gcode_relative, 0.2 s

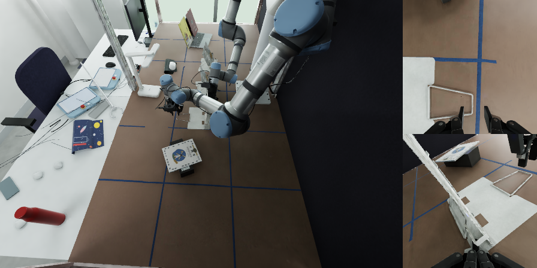R 350 200 18, 14 72 -68, 82 -47 -33, 0. L 595 293 42, -4 0 -100, 100 1 -4, 41. Camera 375 1096 1008, 2 -55 -84, -100 -3 0

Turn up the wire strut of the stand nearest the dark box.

T1 G91 G1 X0.0 Y0.0 Z0.0 A0.0 B0.0 C0.0 S0.0
T2 G91 G1 X-3.2 Y-0.4 Z-12.7 A0.1 B0.0 C0.0 S18.3
